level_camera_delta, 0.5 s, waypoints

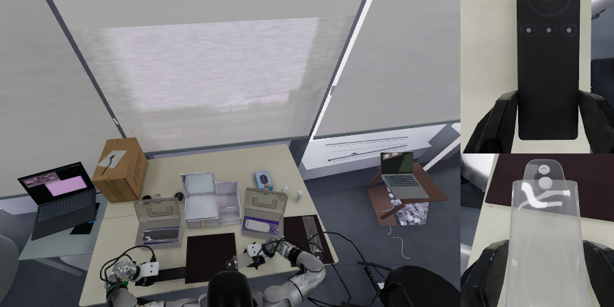R 74 1039 253, -71 69 -18, -24 1 97, 56. L -333 1010 178, 39 92 4, 12 -1 -99, 45. Camera 1071, 0 76 65, 100 0 0

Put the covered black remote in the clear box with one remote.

R435513501501519500483 L605505554499504505483
